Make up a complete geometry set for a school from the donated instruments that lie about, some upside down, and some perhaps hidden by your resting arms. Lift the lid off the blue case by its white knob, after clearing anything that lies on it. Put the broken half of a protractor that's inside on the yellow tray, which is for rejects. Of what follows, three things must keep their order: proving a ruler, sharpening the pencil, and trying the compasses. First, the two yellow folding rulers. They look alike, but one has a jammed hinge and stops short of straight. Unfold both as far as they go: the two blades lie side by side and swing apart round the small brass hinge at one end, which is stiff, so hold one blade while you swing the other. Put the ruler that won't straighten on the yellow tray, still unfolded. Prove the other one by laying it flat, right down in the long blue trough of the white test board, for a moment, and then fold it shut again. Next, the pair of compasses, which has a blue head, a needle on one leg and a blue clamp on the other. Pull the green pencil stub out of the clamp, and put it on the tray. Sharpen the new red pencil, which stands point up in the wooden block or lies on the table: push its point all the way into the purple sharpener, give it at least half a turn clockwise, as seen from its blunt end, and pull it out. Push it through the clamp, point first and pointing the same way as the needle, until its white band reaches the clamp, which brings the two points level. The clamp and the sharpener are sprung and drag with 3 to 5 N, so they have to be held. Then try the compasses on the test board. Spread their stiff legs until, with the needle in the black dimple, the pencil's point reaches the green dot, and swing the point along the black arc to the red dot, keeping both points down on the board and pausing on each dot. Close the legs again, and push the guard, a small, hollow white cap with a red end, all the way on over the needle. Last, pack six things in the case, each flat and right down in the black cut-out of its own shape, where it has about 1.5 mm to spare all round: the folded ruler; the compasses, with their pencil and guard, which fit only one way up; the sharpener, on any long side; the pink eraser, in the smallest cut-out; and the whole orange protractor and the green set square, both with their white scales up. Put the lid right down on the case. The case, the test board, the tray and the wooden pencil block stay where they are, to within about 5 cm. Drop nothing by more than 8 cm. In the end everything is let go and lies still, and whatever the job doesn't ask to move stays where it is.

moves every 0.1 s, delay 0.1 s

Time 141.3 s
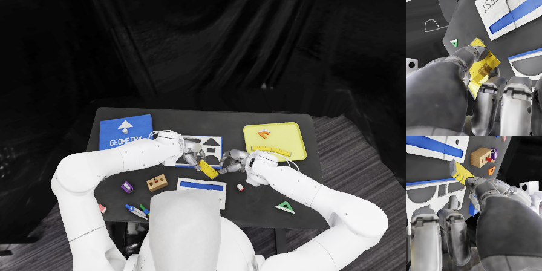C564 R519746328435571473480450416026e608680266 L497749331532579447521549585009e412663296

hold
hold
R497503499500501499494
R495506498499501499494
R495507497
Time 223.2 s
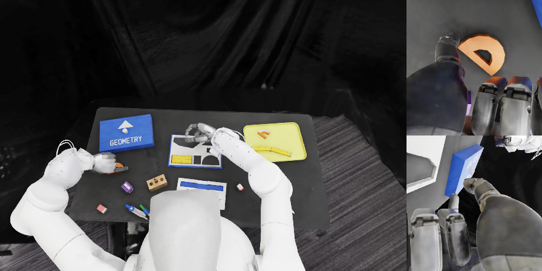C564 R480764374414548482498463407021e554695299 L389781343492594534597500524094e384676279

L500503500
L500503500
L501503500500500500491
L501503499500500500491
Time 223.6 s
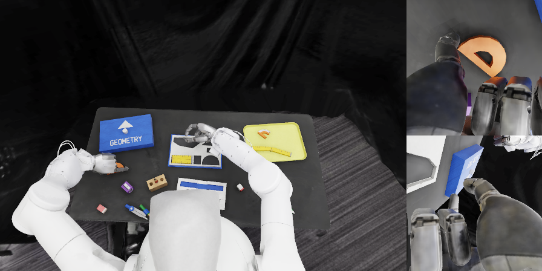C564 R480764374414548482498463407021e554695299 L389783343492594534597500524092e385676279

L501503499
hold
L500500500500500500487
L500500500500500500487
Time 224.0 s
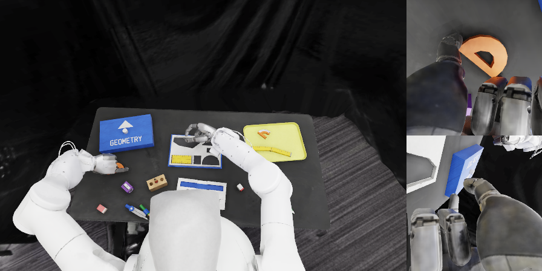C564 R480764374414548482498463407021e554695299 L389783343492594534597500524083e385677279

L500500500500500500495
hold
hold
L500500500500500500506
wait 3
R497497495498499503540 L500497500
